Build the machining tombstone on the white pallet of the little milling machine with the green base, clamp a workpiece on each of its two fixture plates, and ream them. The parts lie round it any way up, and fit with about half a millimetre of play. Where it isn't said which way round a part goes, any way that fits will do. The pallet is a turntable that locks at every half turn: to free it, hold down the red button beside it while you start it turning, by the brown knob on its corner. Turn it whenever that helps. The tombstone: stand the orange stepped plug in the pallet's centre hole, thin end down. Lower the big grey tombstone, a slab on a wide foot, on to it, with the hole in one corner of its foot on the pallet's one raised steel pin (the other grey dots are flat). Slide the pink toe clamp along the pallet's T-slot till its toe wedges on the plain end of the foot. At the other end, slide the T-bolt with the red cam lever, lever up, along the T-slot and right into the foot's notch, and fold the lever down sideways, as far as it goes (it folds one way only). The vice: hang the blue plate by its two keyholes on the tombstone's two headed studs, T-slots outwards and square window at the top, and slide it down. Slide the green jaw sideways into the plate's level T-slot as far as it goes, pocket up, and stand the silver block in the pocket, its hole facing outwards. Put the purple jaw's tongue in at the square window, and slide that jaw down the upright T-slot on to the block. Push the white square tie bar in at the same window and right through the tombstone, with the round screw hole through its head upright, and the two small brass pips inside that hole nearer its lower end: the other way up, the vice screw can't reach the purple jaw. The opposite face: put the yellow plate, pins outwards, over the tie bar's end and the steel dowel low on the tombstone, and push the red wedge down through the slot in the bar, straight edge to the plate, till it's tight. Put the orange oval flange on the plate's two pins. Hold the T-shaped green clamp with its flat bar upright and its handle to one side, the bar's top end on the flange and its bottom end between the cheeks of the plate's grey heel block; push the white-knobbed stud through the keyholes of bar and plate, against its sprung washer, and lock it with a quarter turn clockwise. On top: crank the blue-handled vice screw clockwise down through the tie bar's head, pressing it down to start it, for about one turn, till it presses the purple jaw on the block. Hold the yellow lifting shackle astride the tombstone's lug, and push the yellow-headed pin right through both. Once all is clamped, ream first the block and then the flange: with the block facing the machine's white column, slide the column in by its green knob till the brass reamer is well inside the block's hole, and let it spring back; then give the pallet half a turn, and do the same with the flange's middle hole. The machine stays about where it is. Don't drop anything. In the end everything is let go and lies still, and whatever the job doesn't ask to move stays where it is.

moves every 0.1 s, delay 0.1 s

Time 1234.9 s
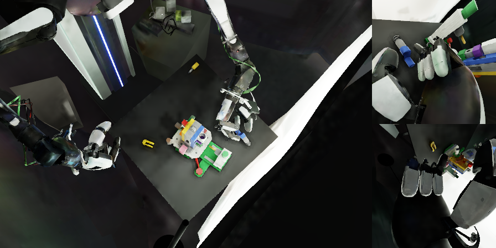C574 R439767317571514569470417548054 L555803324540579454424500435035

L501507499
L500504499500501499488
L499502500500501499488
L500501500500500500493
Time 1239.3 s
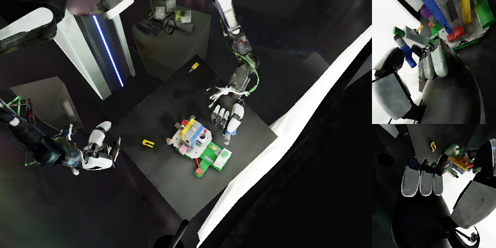C574 R439767317571514569470417548054 L537777320520492402461590484016

L494487497493515475490
L495487496494514475490
L494485496494515475490
L493485496493515475490
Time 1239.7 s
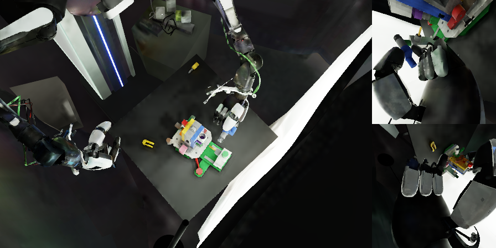C574 R439767317571514569470417548054 L535773320496481402487597481016

L493485495493515475490
L492486495494515475490
L491486495494516475490
L490485495494517475490
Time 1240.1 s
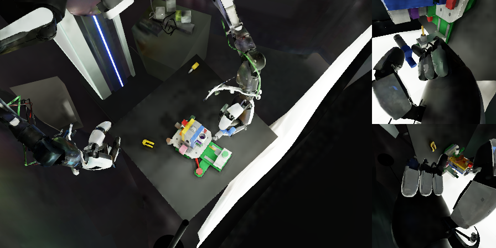C574 R439767317571514569470417548055 L532769319467479408518594472016

L490485495495516475490
L491485495495516475490
L490486495495517475490
L490486495495516475490
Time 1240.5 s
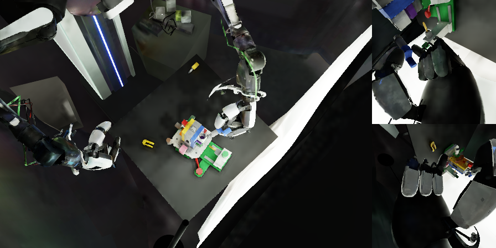C574 R439767317571514569470417548055 L529764319440491421542581459016

L490486495495516475490
L489486495495517475490
L488486495496517475490
L488487495496517475490
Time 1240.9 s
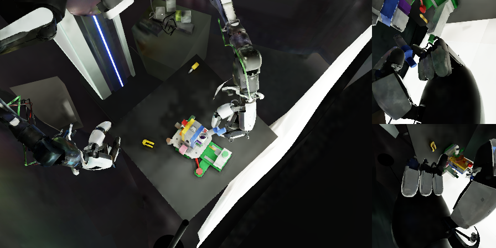C574 R439767317571514569470417548055 L526760318422515439557557441016

L487487495496517475490
L488487495497517475490
L488488496497517474490
L487488495497517474490
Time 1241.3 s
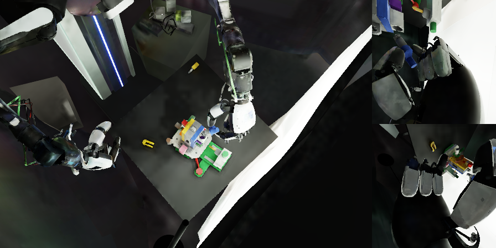C574 R439767317571514569470417548055 L524756317420539455558536427016

L487489496498517474490
L487489495498517474490
L487491495498517475490
L487492496499516476490
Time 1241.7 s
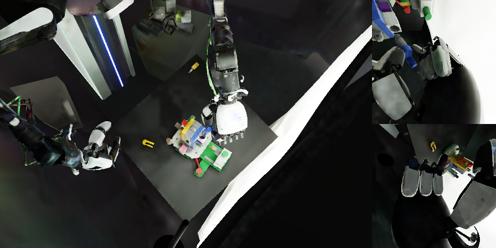C574 R439767317571514569470417548055 L520753316434570473547511412016

L488497497500514478490
L488500497500513480490
L491511497501509487490
L493521497501505494490
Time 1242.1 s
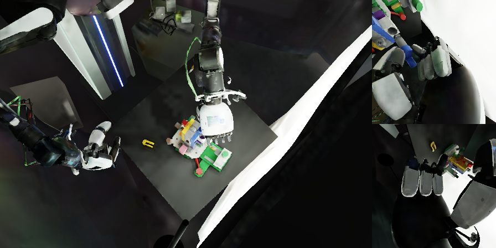C574 R439767317571514569470417548055 L517752315450585482534500406016

L496518499501502498490
L499508501
hold
L501497499
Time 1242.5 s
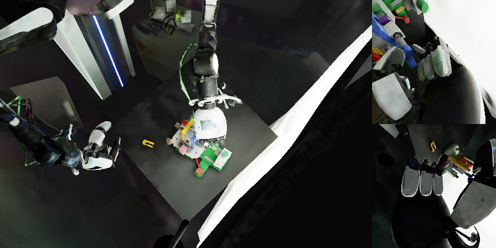C574 R439767317571514569470417548055 L516758315453587486531501405016

L500498499
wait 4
L501501499500501501490
L502502498499501502490
L501504500
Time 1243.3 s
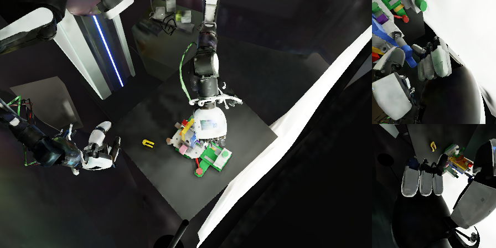C574 R439767317571514569470417548055 L516757315452586485530500405016

L500505502
L502506503
L502506502
L501506501
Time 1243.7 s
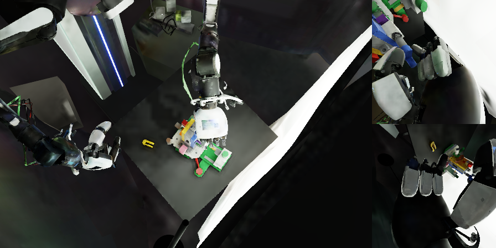C574 R439767317571514569470417548055 L516758315451586484530500405016

L500508500
L500509500
L500509500
L500509500
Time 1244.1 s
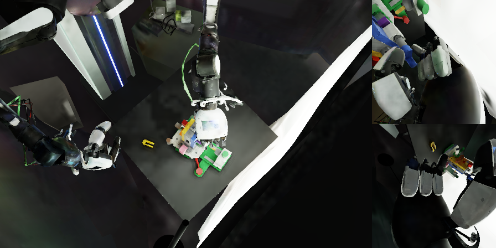C574 R439767317571514569470417548055 L516761315451586484530500405016

L499508500
L499508500
L499508500
L500508500
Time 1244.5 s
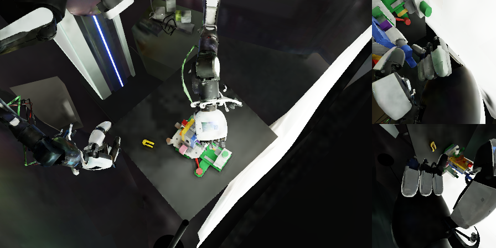C574 R439767317571514569470417548055 L516764315451586484530500405016

L500508500
L500507501
L500500500
L500500500500500500490
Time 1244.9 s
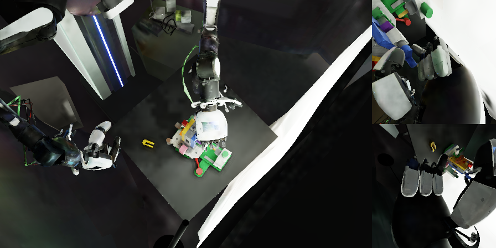C574 R439767317571514569470417548055 L516764315450585483531499405016

hold
hold
hold
L500501500500500500530
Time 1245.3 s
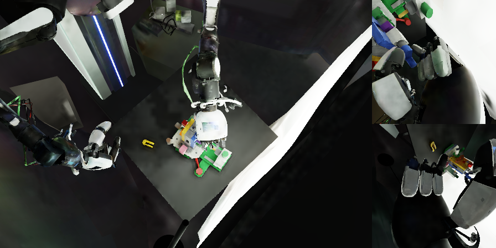C574 R439767317571514569470417548055 L516764315450585484531500405016

L500501500500500500530
L500501500500500500522
L500501501500500500514
L500501501500500500509
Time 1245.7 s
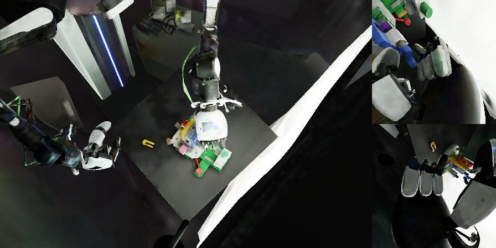C574 R439767317571514569470417548055 L516765314451585483531499405033

L500500500500500500507
L499500500500500500505
L500500500500500500505
hold
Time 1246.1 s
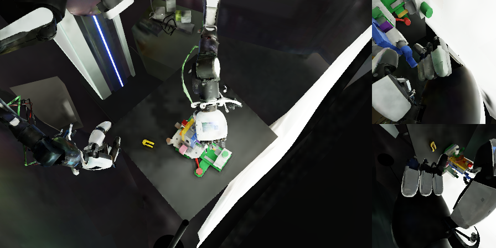C574 R439767317571514569470417548055 L516765314450585483531499405036

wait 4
L506489502
L513478504
L513468504500502493496
L512465504499504486500
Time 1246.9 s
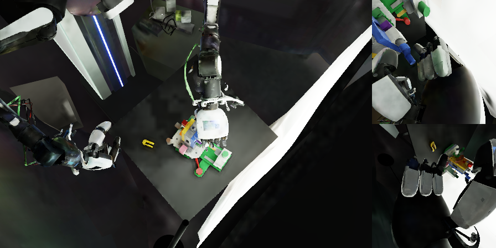C574 R439767317571514569470417548055 L518760315452587485529499404036

L498475501502509479500
L487485498504512474500
L477491495506514472500
L474492494506514472500
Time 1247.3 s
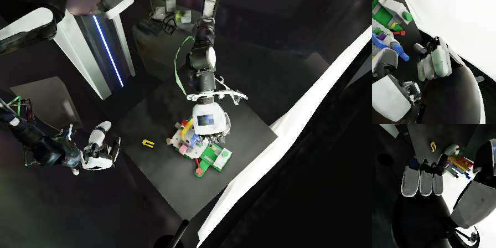C574 R439767317571514569470417548055 L521751316481598491517494402036

L475492494506514472500
L476493494506514471500
L477495495505512472500
L477495495505512472500
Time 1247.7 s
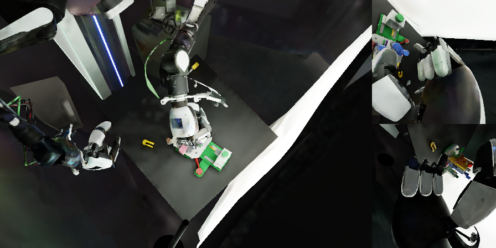C574 R439767317571514569470417548055 L513747314520598498497499400036

L480498496505510474500
L482501497505508477500
L491512498505505484500
L499522499505502491500
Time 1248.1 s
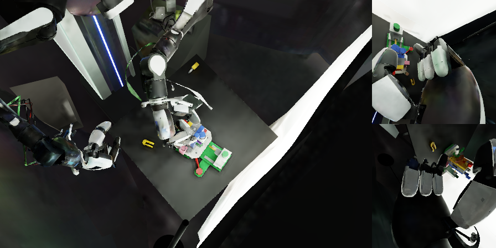C574 R439767317571514569470417548055 L507747312554584499485509402036

L502517500503501496500
L503507500
hold
L501497499
